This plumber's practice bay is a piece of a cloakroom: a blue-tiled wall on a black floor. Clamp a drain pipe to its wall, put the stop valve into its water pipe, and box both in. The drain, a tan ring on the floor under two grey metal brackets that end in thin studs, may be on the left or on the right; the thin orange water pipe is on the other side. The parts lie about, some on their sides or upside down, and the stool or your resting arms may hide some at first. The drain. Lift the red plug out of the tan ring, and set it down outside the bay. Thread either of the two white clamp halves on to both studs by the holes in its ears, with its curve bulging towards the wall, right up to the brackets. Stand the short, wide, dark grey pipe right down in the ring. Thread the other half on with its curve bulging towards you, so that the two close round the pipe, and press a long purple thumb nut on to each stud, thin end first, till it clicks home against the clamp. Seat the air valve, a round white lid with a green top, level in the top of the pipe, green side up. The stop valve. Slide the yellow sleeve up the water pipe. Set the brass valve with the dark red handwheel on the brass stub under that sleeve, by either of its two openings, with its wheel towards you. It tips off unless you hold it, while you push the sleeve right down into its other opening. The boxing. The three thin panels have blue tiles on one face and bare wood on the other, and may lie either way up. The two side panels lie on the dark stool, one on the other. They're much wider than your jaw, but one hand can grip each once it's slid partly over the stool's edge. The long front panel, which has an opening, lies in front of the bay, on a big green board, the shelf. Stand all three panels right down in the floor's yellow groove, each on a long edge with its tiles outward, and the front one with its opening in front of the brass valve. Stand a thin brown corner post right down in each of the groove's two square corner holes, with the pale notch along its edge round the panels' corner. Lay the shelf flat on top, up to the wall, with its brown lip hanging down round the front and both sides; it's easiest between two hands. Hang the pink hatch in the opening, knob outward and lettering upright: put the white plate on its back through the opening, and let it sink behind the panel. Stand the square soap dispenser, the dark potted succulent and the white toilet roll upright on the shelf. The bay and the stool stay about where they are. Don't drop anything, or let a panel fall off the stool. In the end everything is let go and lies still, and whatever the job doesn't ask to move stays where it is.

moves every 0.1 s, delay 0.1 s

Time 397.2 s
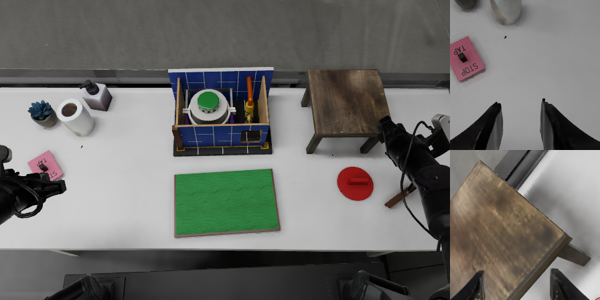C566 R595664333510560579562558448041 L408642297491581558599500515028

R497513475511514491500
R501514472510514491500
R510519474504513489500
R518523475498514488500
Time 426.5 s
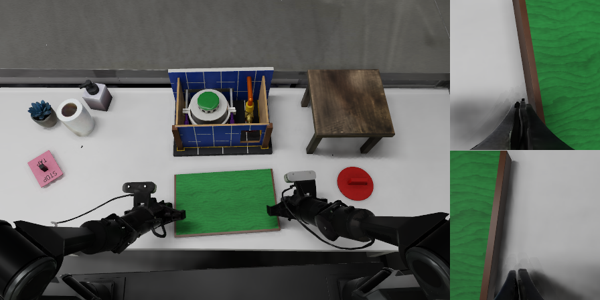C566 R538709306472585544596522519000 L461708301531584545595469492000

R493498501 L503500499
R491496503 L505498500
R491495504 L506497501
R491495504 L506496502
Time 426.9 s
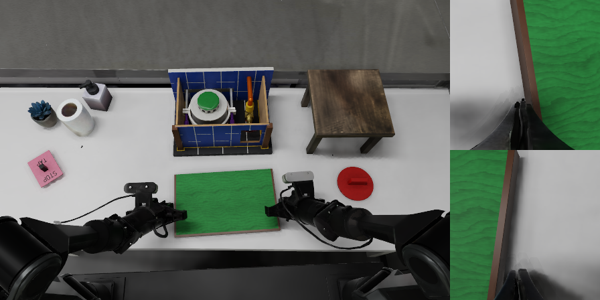C566 R537709306470585544595524519000 L462708301531584545595469492000

R491495504 L506496501
R491495504 L506496501
R491494505 L507495502
R490494505 L509494503
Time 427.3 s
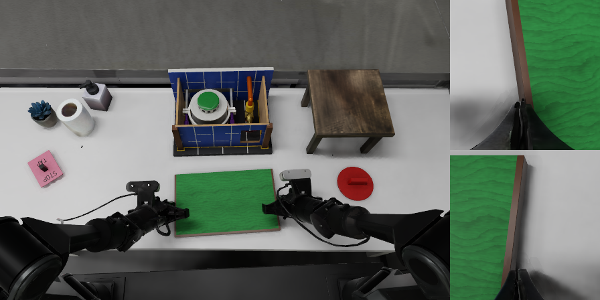C566 R535709307471585544595523518000 L463708301530584545595470493000

R490494505 L509493503
R490494504503498501500 L509493503503502498500
R490494504503498501500 L509493503503502498500
R490494504503498501500 L509493503503502498500
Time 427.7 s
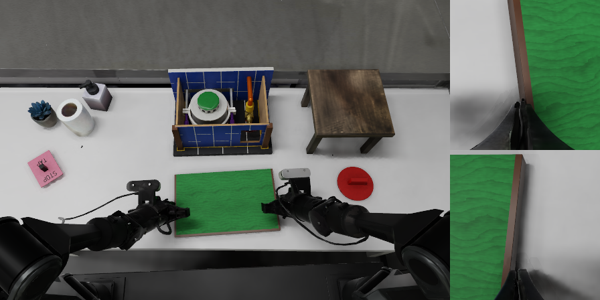C566 R535709307472586543596523517000 L463708301529585544595471494000

R490494504503498502500 L509493503503502498500
R490494504503497502500 L509493503503502498500
R490494504503497502500 L509493503503502498500
R490494504503498502500 L509493503503503498500
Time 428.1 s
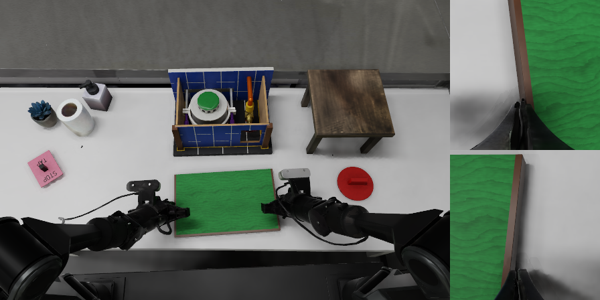C566 R535709307472586543596522517000 L463708301528585544595471495000

R491494504503498501500 L509493503503503498500
R491494504503498501500 L509493503503503498500
R491494504503497501500 L509493503503503498500
R487487502502497503500 L510486502503503498500
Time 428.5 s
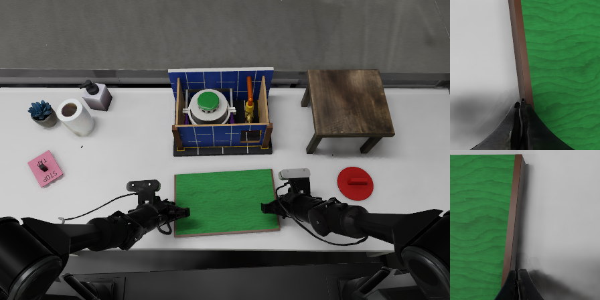C566 R535709307473586543596522517000 L463708301528585544596471495000

R484479500501496504500 L511478501503503498500
R482466498501496505500 L512466500503503498500
R481455499502496506500 L514456501503504497500
R486446505504498504500 L515446506504504496500
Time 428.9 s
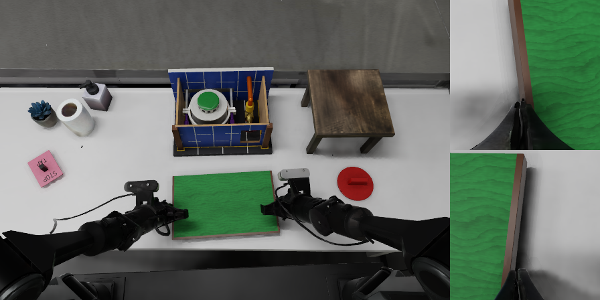C566 R534706305472587540596523518000 L462705299527587541596472495000

R491440511507501501500 L516440511506503495500
R490436515508502501500 L516437516508503496500
R487435515508501503500 L513438516508502496500
R486438518506500505500 L511442520506502497500
